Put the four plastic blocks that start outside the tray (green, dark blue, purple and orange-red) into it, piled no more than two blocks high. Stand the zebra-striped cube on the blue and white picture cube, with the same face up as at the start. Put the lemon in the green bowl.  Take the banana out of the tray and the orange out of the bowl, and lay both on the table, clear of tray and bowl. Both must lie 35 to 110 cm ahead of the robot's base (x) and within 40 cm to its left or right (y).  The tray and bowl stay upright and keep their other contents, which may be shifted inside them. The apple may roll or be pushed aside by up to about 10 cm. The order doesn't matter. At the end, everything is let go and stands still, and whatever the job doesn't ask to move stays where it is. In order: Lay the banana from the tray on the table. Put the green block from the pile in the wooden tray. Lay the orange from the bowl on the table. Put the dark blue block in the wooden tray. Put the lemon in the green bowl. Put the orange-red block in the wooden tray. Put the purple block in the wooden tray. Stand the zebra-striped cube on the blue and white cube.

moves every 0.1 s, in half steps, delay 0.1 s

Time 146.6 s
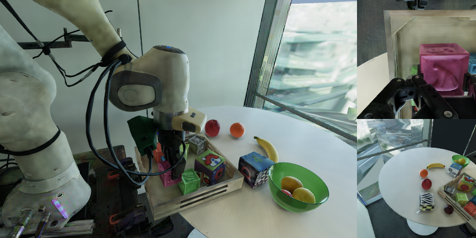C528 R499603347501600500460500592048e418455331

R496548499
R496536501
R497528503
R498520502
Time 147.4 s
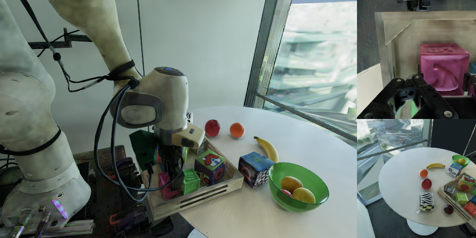C528 R499612347500600499461501592048e430455336

hold
hold
hold
hold
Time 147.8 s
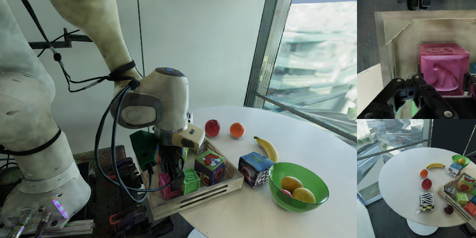C528 R499612347500600499461501592048e431455336

hold
hold
hold
hold
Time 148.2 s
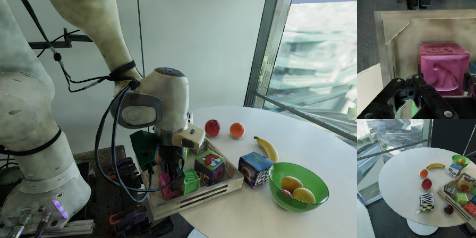C528 R499612347500600499461501592048e431455336

hold
hold
R498498500500500502517
R498498500500500502517
R498496500500500502517
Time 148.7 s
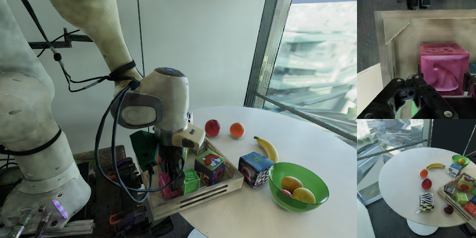C528 R499612347500600500461501592054e430455336

R498496500500500500511
R496480501
R496462501
R499426513500498500522
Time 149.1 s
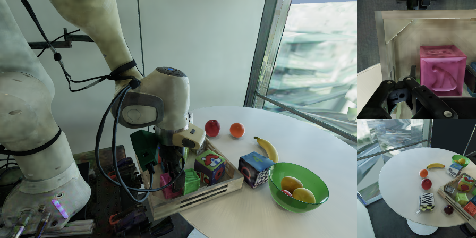C528 R499610347499600500461500592066e427455334

R503398522500494498522
R510394563499486496518
R512404602499478494509
R514436642499466496500
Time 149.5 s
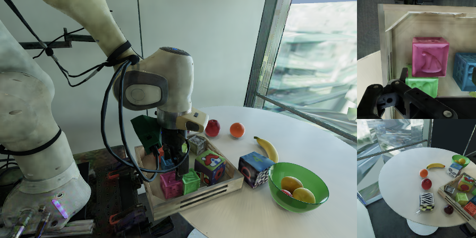C528 R501597354499600501454499589087e418455330

R516468668498460498500
R520496680496452501500
R525512681494446501500
R530524678492442502500
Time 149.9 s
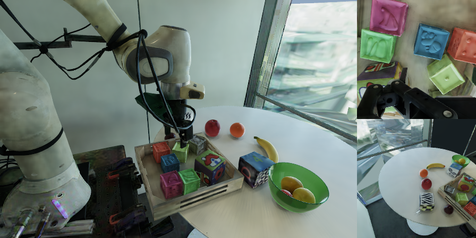C528 R502590383501600503431499573087e419455334

R536530678492438502500
R539532680493438504500
R540532684495438503500
R540532684495444503500
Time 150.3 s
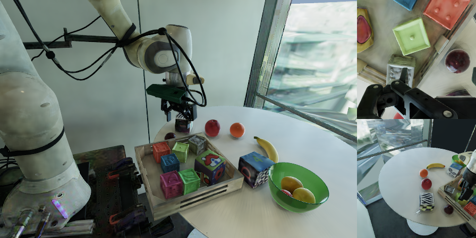C528 R505590406501600502414500551087e428456345

R540534686495448503500
R536534668495458503500
R532536651495466503500
R527536615497478503500
